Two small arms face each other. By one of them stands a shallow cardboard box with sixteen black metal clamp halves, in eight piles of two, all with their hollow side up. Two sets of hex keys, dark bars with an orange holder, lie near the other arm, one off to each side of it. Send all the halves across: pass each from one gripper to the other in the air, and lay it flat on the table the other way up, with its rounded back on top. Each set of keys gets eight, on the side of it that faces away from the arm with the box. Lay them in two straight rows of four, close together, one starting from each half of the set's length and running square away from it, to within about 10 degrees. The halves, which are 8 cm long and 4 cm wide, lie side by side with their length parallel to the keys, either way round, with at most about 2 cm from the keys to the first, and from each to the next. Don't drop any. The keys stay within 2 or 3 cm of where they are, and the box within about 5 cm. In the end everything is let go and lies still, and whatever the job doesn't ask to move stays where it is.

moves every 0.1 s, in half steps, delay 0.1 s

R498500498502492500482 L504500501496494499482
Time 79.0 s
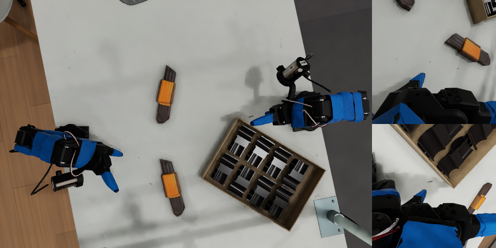C589 R548666260458591497587541528114 L461665229557580483451550571114

R495500495506484499482 L508494501491488495482
R491500493513470494469 L516490502481476491469
R489500490517458492479 L524486502473468488479
R488502486522444489469 L530482504464458485469
R484500484524432487479 L535480507454450483479
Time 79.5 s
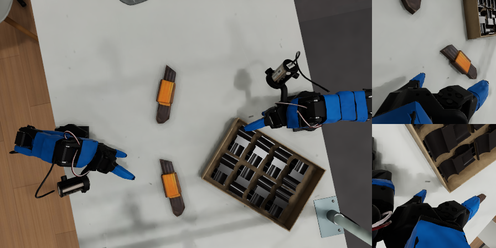C589 R546666259462592497578534552077 L465662230566573483441564549077

R483500481526420486477 L541478510444444480485
R479500477528410486487 L545476513436442479495
R480502473527404484492 L548474517429442475500
R480500473525400483500 L550474519423442473500
R482500471523398483500 L551472524420448470500
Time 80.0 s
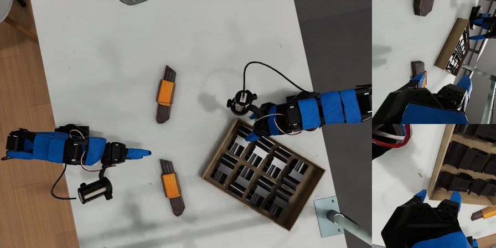C589 R540665254477597497517508598050 L477655235588547489452582470058

R484500471519400483500 L551468528418452470500
R486500472516404484500 L548468529420460468500
R488500472512412486500 L547468527424468465500
R490500474510422485500 L541472526430474467500
R493500477508432487500 L536474528438480469500
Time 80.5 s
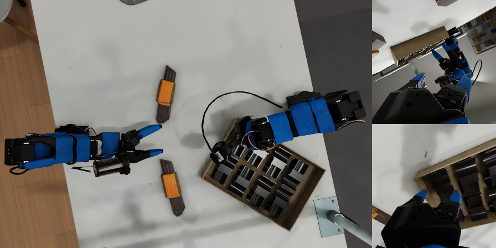C589 R534665247492600498436496577050 L488650244598518502495540408058

R496498483505450491500 L531476523449486472500
R498498486503462492500 L526482518461490478500
R499500492503478496500 L518484513474494482500
R503500494500490498500 L513488508486496488500
R505498497 L508492503493498493500
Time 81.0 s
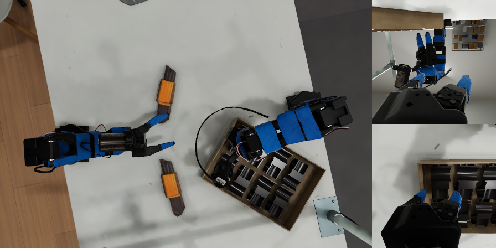C589 R532665243498600500414498552050 L493647249600502510510503401058

R504498499 L504494499
R504500499 L504496499
R504498499 L504496501
L504496499
L502494498
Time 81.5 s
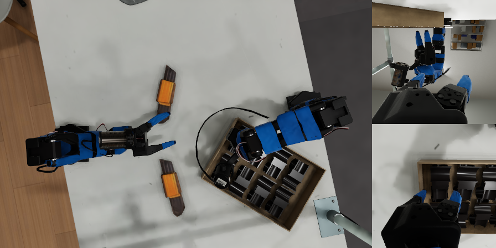C589 R533665243498600500413499550050 L494646250599500511511499401058

hold
hold
R500506502
R502514502
R502522502
R503530505
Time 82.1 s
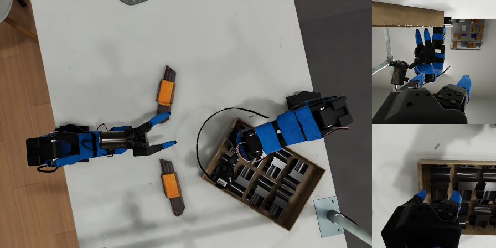C589 R533666243498600500413498549050 L494646250599499511511499401058

R503532505
R504530503
R504520499500502498494
R507512495500504500494
R507506495500504500491
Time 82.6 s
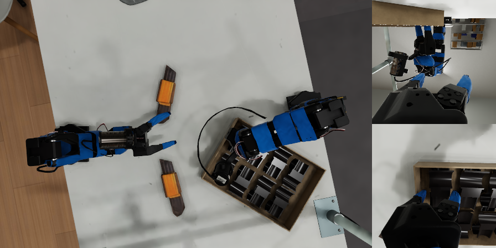C589 R533672243498600500412498548047 L494646250599499511511499401058

R507502497500502500494
R504502499500502500475
R502502500500504500478
R500500500500504502479
R500500500500504500479
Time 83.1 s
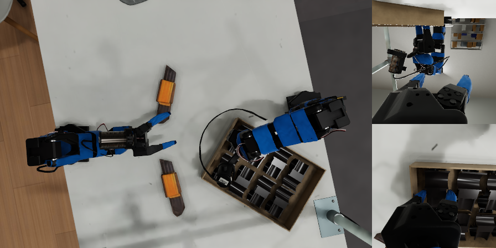C589 R534673242499600500412499547040 L494646250599499511511499401058

R500500500500504500479
hold
R500498500
R500486500
R500474500
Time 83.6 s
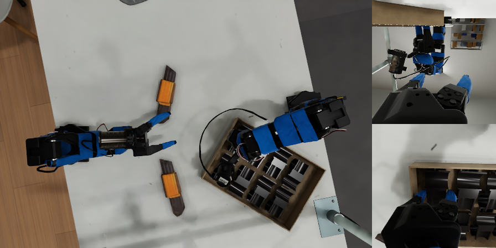C589 R534673242499600500412499548040 L494646250599499511511499401058

R494458501497504506490
R484448500494508513490
R469448502487518530490
R456450500479528545490
R443452506471538560490
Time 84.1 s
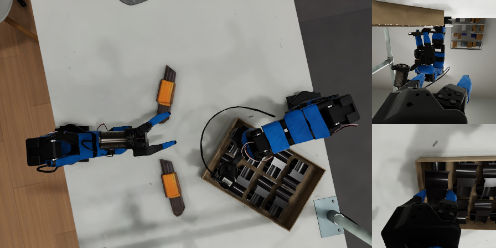C589 R533664242491600497415494553040 L494646250599499511511499401058

R440456511466542568490
R435454517459546575490
R430450520454548578490
R431450528454544578490
R433448533454538580490
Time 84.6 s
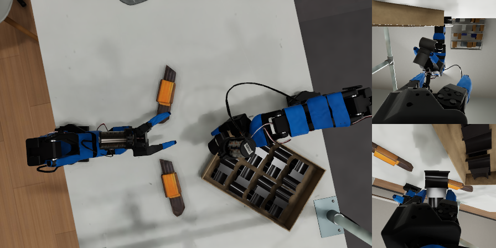C589 R514650245424563482460477589040 L494646250599499511511499401058

R440454534457530573490
R451466533465524562490
R461476529473516547490
R472484522481510532490
R484488514491506519490
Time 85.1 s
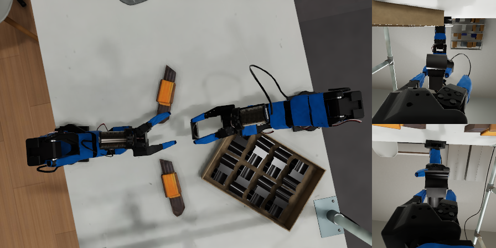C589 R502640251401509489488494599040 L494646250599499511511499401058

R491488509497504510490
R495492505499502506490
R495490505
R495490503
R497490506
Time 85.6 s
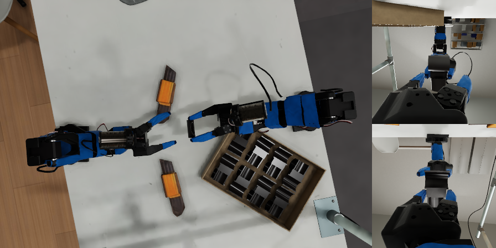C589 R500640253400502491491498600040 L494646250599499511511499401058

R497494504
R498494502
hold
hold
hold
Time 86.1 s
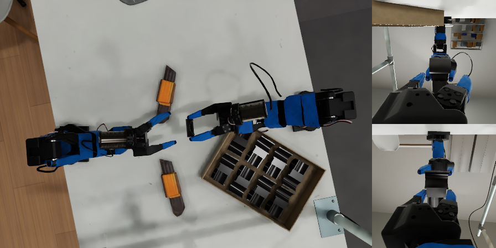C589 R500639253400500491491498600040 L494646250599499511511499401058

L508502501
L516502502
L526504502
L536506503
L536504505
L532502505
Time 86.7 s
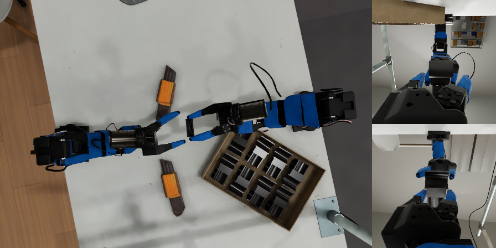C589 R499639253400500491491498600040 L500645250599497511511499401058

L519502509500498500480
L508504513500496500480
L503506510500496502466
L499504504500498502476
L500504502500500502477
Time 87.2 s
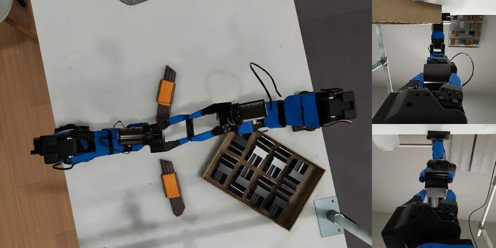C589 R499639253400500491491498600040 L504645253599497513513499401042

L500504500500500502477
R500500500500500500514 L500502502
R500500502500500500511 L500502502
R504500503500500500508 L500498500500500498490
R508506503 L498490500501500494490
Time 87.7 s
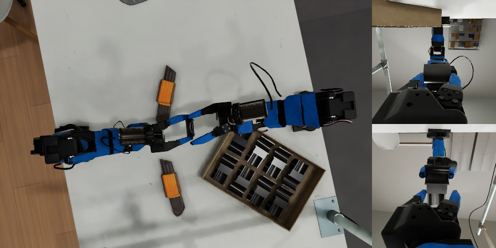C589 R499638253400499492492498600049 L504647253599499513513499401042

R520512499503500490500 L487496504498498500490
R531524494507496483500 L479498507495496505490
R538532489517494468500 L475504521485490518490
R543538484527488453500 L473514532479484531490
R548538477535482442500 L473522549471476544490
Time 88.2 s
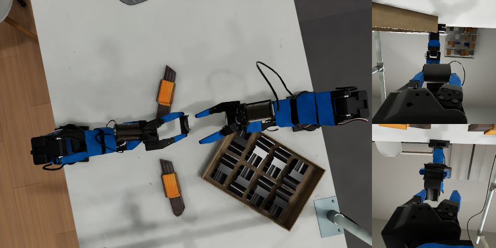C589 R504640254401509492491495599049 L500648254599507515516495401042

R553542471540474433500 L473528557462470553490
R557544472545466426500 L469526562455460558490
R562550475548458420500 L464524565451454559490
R566552479546454420500 L460526567449446559490
R567554484544450418500 L456530562447442559490
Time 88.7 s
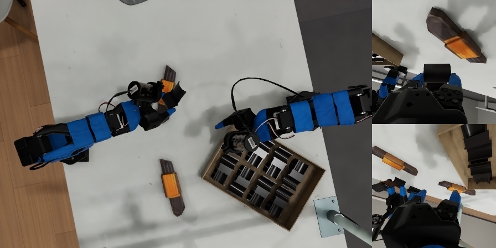C589 R519653248436576486452475584049 L489659270565570530559478422042

R559546486537452425500 L454530554451444557490
R554542490530456432500 L455526548454446554490
R541532494522466449500 L462520539463452543490
R533524497516474462500 L469518532471460534490
R520514499509484477500 L481510521480472523490
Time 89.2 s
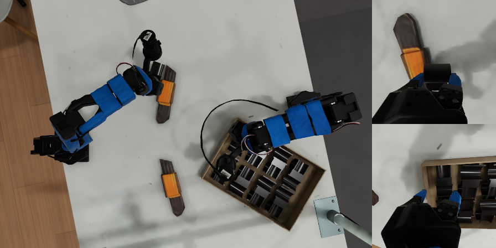C589 R532663245491600497417494555049 L475668281508599509595495468042

R512508498504492488500 L488502514490482513490
R506504499503494494500 L497498506497492504490
R506506499503496494500 L497498504
R506504499503496494500
R508504499503496494500
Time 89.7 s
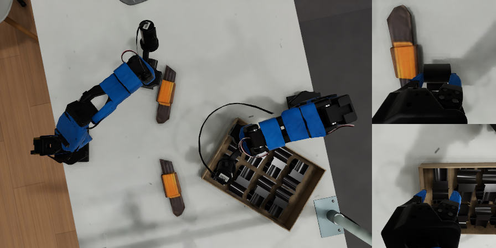C589 R533665245497600500414498552049 L473670283498600502598502479042

R504502499
hold
hold
hold
hold
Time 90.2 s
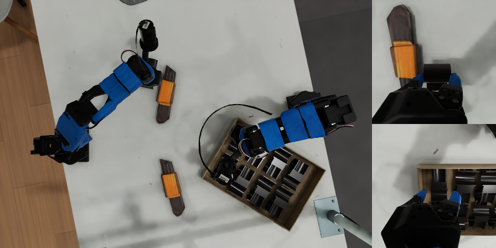C589 R534665245499600500414499551049 L473670283498600502598502479042

hold
hold
R500510502 L502504500
R500518502 L504508503
R502530502 L502518502
R503542505 L502526500
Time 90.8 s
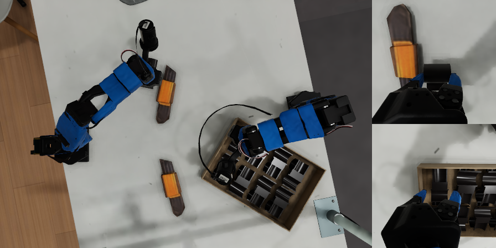C589 R534667245498600500413498550049 L473670284499600502598502479042

R503544505 L500528500
R503542505 L498530498
R508528501500502498495 L498524500
R510522499500504498495 L498518498
R510514499500506498492 L501510496500500502514
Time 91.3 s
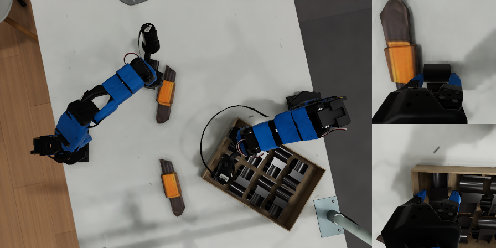C589 R534675244497600499412498547047 L473675284500600503598501479042

R508506501500504498494 L503506492498500502508
R504502501500504500475 L503504494498500502506
R500500502500506502477 L501502496
R500500502500506500480 L501492494500504500500
R502500502500506498480 L501482492500506500500
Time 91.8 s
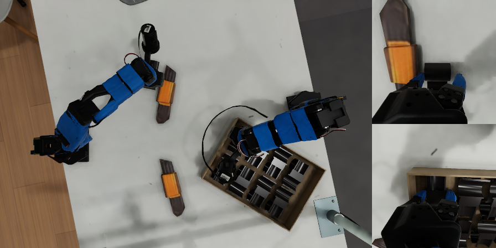C589 R535676244498600500412499547040 L473675284500600503598501481049

R500486502500506500480 L510464485510518489500
R500474502 L520454477517528480500
R496458499 L529450466527538468500
R492448497497502506490 L533454456534548461500
R480444497493512519490 L532452446541556454500
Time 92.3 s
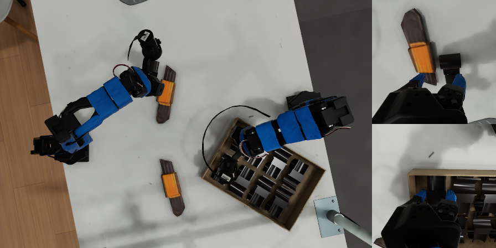C589 R537673244502600501413501548040 L478664281519597516592488463049

R472444500488520529490 L535448438548560446500
R451446501479532547490 L534444432551560443509
R439450503471542560490 L531444428551558439509
R428450508465548572490 L527444427549552439506
R427450514459550575490 L520448430547546440500
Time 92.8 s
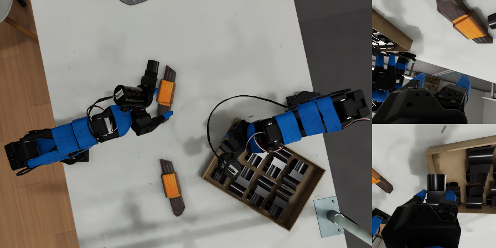C589 R525657244462592488432480570040 L490645265581551528543479412057

R424444521454550580490 L515454438540536445500
R424444525452546582490 L510462445533528452500
R433450529455538574490 L508474459523520467500
R439454531458530569490 L505486468515514478500
R453468528468520552490 L503498482509508491500
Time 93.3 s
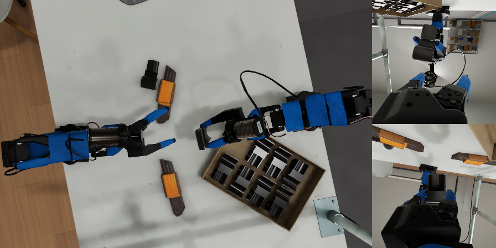C589 R507644248410541485476483596040 L494632252599503513513496401057

R464478523476514537490 L501508492
R478484513485508522490 L503508496
R491490509492504511490 L503508496
R495488505497502510490 L501508496
R495490503 L501506496
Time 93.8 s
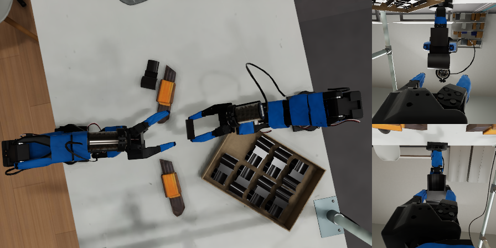C589 R500640253401512491490497599040 L495631250599498511511499401057

R497490504 L500504498
R497490504 L500504498
R497490504
R498492502
R498494502
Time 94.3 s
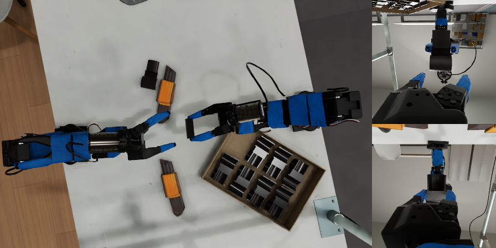C589 R500640253401511491491497600040 L495631250600499510510500400057

R498496500
hold
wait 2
L508496503500498498500
L515494506503498496500
L527496508
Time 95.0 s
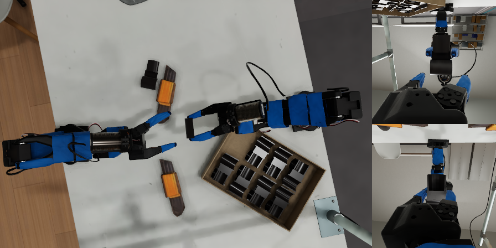C589 R500639253401510491491497600040 L495633250600501510510500400057

L533494509502498498500
L533496507
L529494506
L519494511500496498480
L508492517500494498480
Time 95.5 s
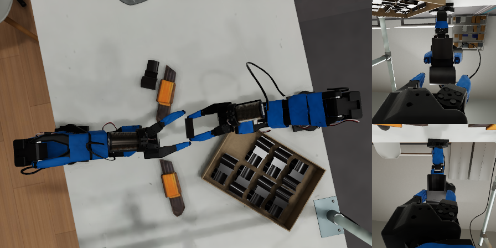C589 R499639253401509491491497600040 L503633250599501510510502401054

L502494514500494498467
L501496504500498498477
L501496504500498498477
L501496504500498498477
R500500502500500500514 L501496504
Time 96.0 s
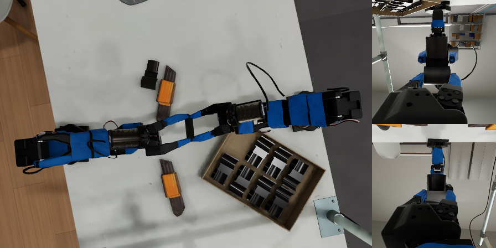C589 R500639253401509491491497600040 L503633252599501512512502401041

R499500504500502500511 L501494504
R503500505500502500509 L500494502
R510506503 L496486501
R519510497503498490500 L485492504496498499490
R528520490507494481500 L477502505493498505490
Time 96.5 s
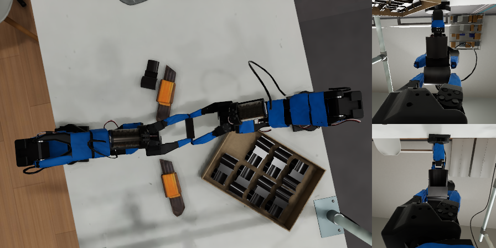C589 R499637254401506492492498600049 L503633252599501512512502401041

R528528474515486468500 L469520516483492522490
R526532459523478457500 L466532523475488533490
R527542441535468442500 L467542534465480545490
R530548434540458433500 L466552539456472554490
R537554431545452428500 L461552545451462557490
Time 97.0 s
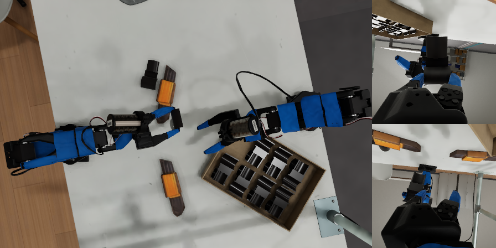C589 R506646246414547482473487596049 L494642258591535521527486405041

R543560429550446422500 L455556544446454563490
R544554434549444426500 L453562542446448565490
R547554440547442430500 L450564539446444565490
R543546452539450441500 L449560533451442561490
R538538461533456452500 L452554527455444558490
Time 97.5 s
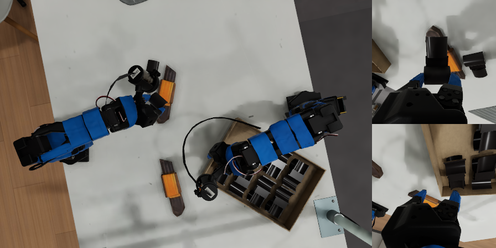C589 R517660229472595486426487566049 L480659268542588521577478440041

R526526476521470469500 L461546520464452549490
R516518484513480482500 L467538515472458540490
R509508493507488491500 L476524509482470528490
R508506497503492494500 L485514506489482519490
R506502499503494496500 L492506503495490509490
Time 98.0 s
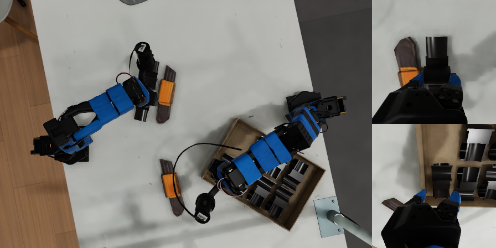C589 R520665224492600496414495551049 L471669272501600503597500476041

R506502499503494496500 L496500501497496504490
R508504499503494496500 L496500497
R508504499503494496500 L496500497
R506504499 L496502497
R504502501 L496500497
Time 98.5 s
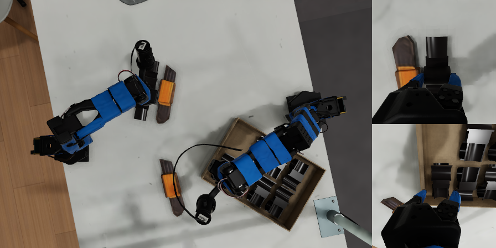C589 R521664224493600496413495550049 L471669272499600502598502478041

hold
hold
hold
hold
hold
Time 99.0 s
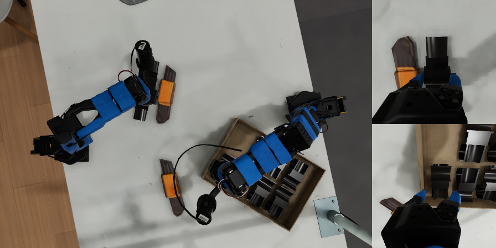C589 R521665224493600496413496549049 L470669272498600501598502479041

hold
R500506500 L502506498500502498490
R498508498498500502500 L504510499503504496490
R498518498 L504516499503504494490
R498524498 L502522498503504496490
R500528500 L504522499
R502530500500500500500 L504524499
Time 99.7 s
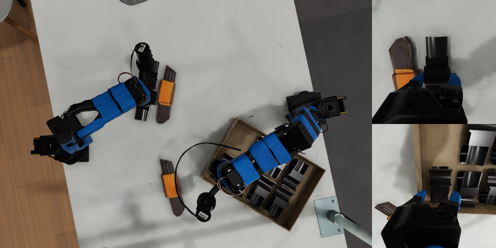C589 R522670224494600497413496549049 L471673272500600503598500479041

R504518499500500500495 L502520498
R503504494498502502495 L502514498
R503500494497502504492 L504506499500502500514
R503498496498502502494 L503502496500500500508
R500498498500502502475 L503502496500500500506
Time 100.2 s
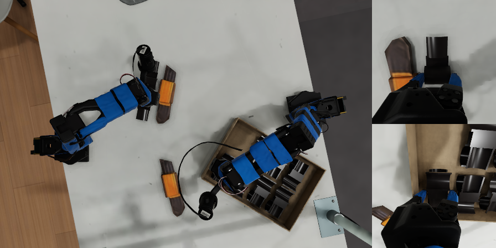C589 R523673224494600497412496547043 L471676272500600503598500479046

R496498497498504502477 L502500498
R498498500500504502479 L503488496500504498500
R498496500498504502479 L505478497503508496500
R498484500498504502479 L509466493508518487500
R496472499 L516460488515526478500
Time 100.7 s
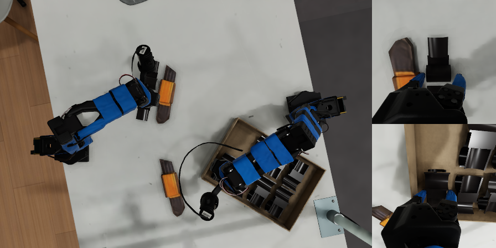C589 R523673224495600497412497547041 L472673272503600505597498476049

R492456503495506507490 L523462479526538463500
R483446504490510515490 L530466476533546452500
R474444512480522529490 L535466467540554445504
R461448520470534542490 L540466463547558440500
R454450536462542555490 L538464459550556437508
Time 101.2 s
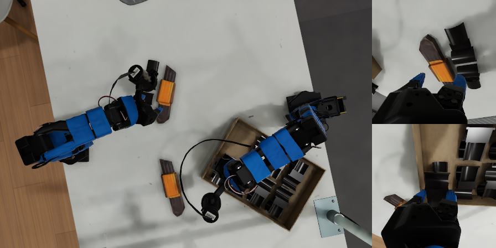C589 R520662225481597489417490554041 L481662267549584523572475436051

R449454545456548562490 L537462455552552435506
R449450559451552570490 L531464454552546437500
R448448565448552575490 L527470453549540439500
R451446570450548580490 L523472457542530446500
R459450571454544576490 L516482462535522457500
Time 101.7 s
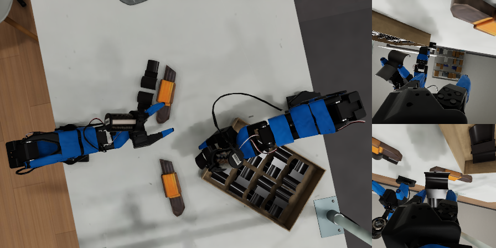C589 R507649238421556475458481589041 L492650256595525519523486404057

R468456568460536569490 L514480474528514464500
R473462563467530562490 L511484481518510474500
R481474550477520545490 L506488489510506485500
R488482539483516532490 L501496494503502496500
R493488521489508519490
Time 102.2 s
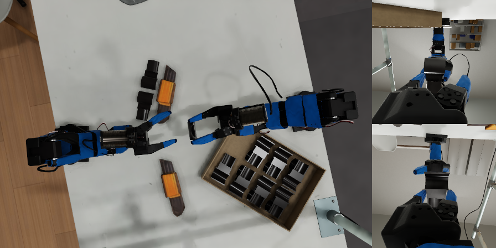C589 R500639252401500490490495599041 L494646251599500512512500401057

R496494512495504507490
R497492506
R497490506
R497492506
R499492506
